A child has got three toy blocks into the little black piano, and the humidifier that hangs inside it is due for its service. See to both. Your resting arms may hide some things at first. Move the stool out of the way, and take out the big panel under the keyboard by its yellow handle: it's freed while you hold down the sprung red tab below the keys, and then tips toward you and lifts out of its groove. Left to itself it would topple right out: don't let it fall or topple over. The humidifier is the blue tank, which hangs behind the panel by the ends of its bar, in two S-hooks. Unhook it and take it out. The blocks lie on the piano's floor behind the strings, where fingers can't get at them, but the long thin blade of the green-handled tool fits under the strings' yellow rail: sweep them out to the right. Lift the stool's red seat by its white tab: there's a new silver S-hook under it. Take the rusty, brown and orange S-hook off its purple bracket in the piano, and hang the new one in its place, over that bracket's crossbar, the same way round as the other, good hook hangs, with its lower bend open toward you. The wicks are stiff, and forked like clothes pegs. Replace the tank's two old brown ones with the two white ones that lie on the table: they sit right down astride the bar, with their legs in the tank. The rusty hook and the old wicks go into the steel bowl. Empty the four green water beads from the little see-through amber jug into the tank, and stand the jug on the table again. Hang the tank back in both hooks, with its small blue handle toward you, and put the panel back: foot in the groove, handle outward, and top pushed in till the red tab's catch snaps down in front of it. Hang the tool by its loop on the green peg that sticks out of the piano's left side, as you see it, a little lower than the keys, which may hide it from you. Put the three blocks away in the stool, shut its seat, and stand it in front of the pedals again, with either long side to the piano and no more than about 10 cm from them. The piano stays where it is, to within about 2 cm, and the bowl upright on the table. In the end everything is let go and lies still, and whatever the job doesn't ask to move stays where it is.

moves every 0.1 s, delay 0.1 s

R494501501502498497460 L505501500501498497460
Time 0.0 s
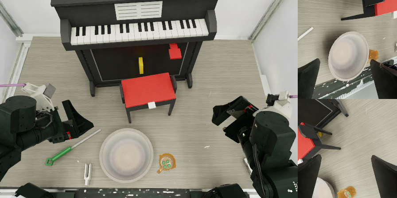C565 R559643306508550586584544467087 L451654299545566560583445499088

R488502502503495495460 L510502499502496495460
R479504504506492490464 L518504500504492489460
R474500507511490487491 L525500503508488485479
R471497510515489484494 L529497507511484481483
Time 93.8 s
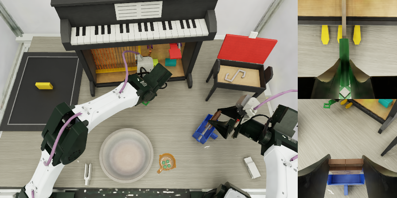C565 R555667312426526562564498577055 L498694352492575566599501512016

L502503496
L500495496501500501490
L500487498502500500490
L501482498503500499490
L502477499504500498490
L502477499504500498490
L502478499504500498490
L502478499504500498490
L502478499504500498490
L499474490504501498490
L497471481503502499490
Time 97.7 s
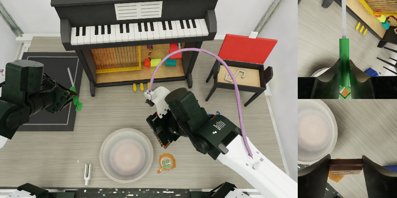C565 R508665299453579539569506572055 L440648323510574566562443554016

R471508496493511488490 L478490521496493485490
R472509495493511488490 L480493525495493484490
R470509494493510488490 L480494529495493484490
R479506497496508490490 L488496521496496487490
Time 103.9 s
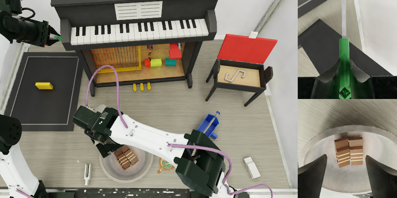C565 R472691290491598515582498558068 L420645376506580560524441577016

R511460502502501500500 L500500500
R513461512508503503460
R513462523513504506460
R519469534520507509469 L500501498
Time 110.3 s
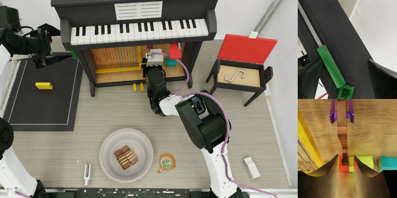C565 R502684386491503600600499509027 L427652373542574553480451585079

R498501498 L498515484
R498501499 L497521490496500500500
R498501499 L496520495496500500500
R498501499 L486517495
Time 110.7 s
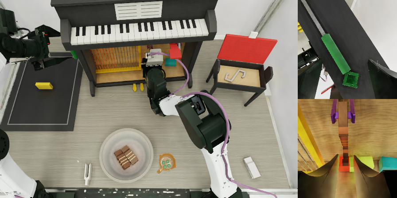C565 R502684386491503600600499509027 L428650369543572554480449584079

R499501499 L476518492
R499501499 L464519487497499500500
L459521483497500501500
L468519479498504504500
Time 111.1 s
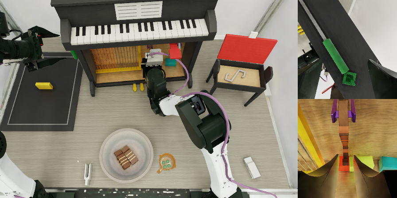C565 R502685386491503600600498509027 L420650368542572556479448583079

L478518476500507506500
L492517473502512510500
L499516470504514513500
L501514471506516516500
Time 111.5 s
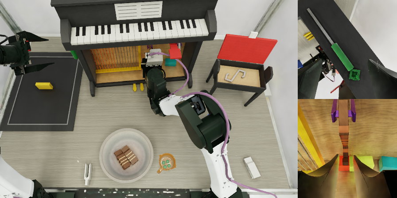C565 R502685386491504599600498509027 L413650363540572557488442581079

L500514471508516518500
L498515474509516519500
L497518475509515520500
L495518478510515521500
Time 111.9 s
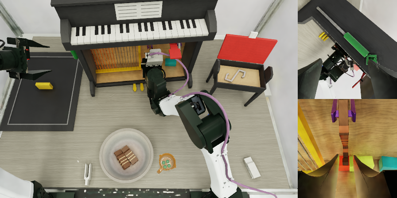C565 R502685386491504599600498509027 L415648354539571559510433574079

L494518479510515522500
L494518480510515523500
L495517481510515523500
L495518480510515523500
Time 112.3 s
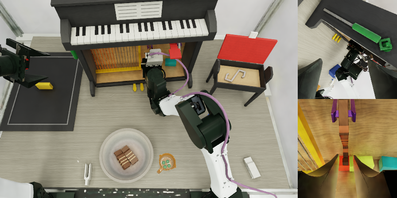C565 R502685386491504599600498509027 L415647347536569563533428561079

L496518481510515522500
L495518481510515522500
L495518482511515522500
L495518482511515522500
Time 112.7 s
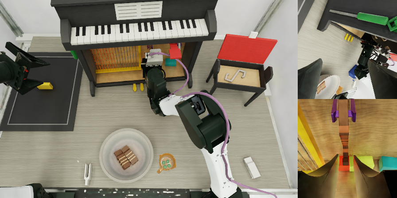C565 R502685386491504599600498509027 L415646340532567567554429544079

L496518482510515522500
L496517483510515522500
L496517483510515523500
L497518483510515522500
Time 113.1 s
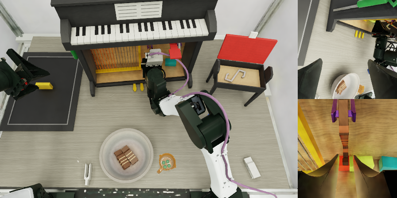C565 R502685386491504599600498509027 L416644333531563572573436525079

L497518483510515522500
L496517484510515522500
L496517484510515522500
L497517484510515522500
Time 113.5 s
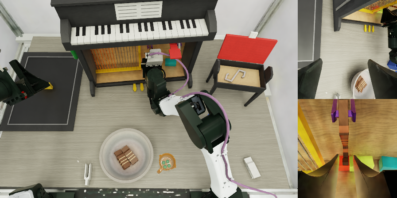C565 R502685386491504599600498509027 L416643326530558576586450505079

L498518484509515521500
L498517484509516521500
L499517485509516521500
L499518491505512515500
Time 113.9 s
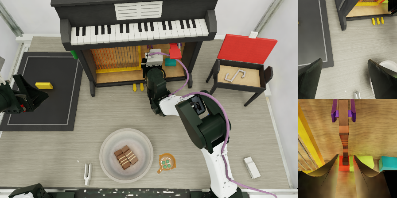C565 R502685386491504599600498509027 L417642319529553580594469486079

L499519492504512513500
L499519493502511511500
L500522492501511511500
L500521495500508508500
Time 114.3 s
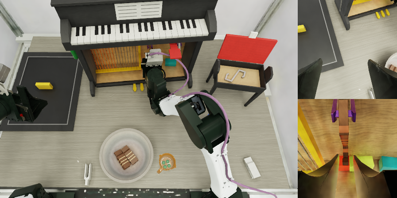C565 R502685386491504599600498509027 L417641315531549581595485472079

L499521495499506506500
L499522495498506506500
L499522494497506506500
L499522493498506506500
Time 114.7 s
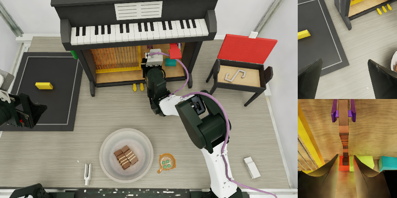C565 R502685386491504599600498509027 L418640312533546582594496465079

L499522494497506505500
L498525496495504503500
L498524500493502501500
L498525501492501499500
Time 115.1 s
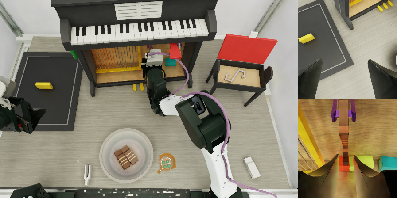C565 R502685386491504599600498509027 L418639310534544583592505460079

L498526502491500498500
L498525502491500498500
L498522502492499498500
L498514501495499498500
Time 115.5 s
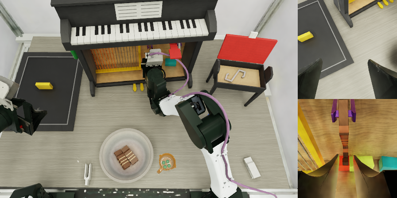C565 R502685386491504599600498509027 L418643310535547581591504459079

L499507500
hold
L501497500
L501497500
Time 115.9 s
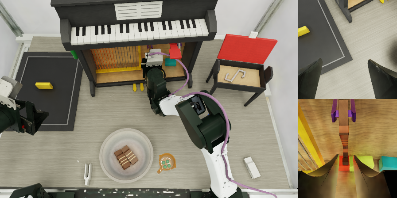C565 R502685386491504599600498509027 L417646310535550579592501460079

L501497500
L501497500
L501498501
hold
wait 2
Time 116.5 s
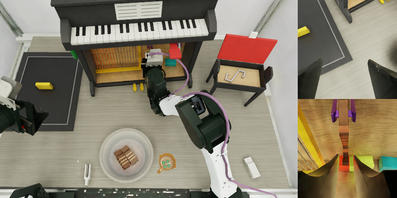C565 R502685386491504599600498509027 L418646310534550580592501460079

hold
R500500500500500500473
R500500500500500500473
R500500500500500500484
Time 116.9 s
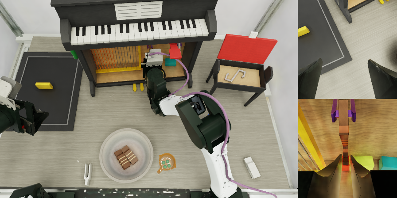C565 R502685386491504599600498509012 L418646310534550580592500460079

R500500500500500500494
R500500500500500500494
R500500500500500500493
R500497499
